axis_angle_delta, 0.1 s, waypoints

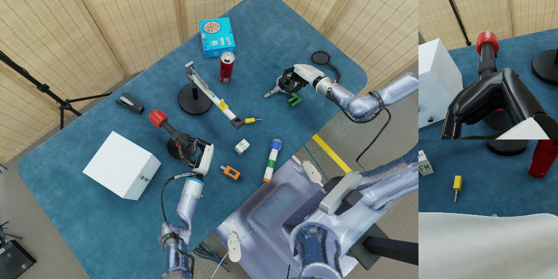R 408 -279 94, 37 69 -62, 88 -47 0, 29, tips -23 94 113, -42 116 138, -31 76 72, -48 78 65, -63 79 55. L 473 178 143, 91 17 -38, 7 -97 -25, 27, tips 9 95 113, 31 117 139, 29 79 84, 44 75 72, 59 76 62. Camera 242 261 920, 22 -19 -96, -65 -76 0

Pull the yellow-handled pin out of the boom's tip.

right rotation: -0.28 0.46 0.84 0.2; gripper: 3.6; thumb: 0.0 0.0 -0.1; index: 0.0 -0.1 0.0
left position: -0.2 -0.1 -0.3; rotation: 0.37 -0.40 -0.84 0.4; gripper: 0.0; thumb: 0.0 -0.1 0.1; index: 0.0 -0.2 0.0; middle: 0.0 0.0 0.0
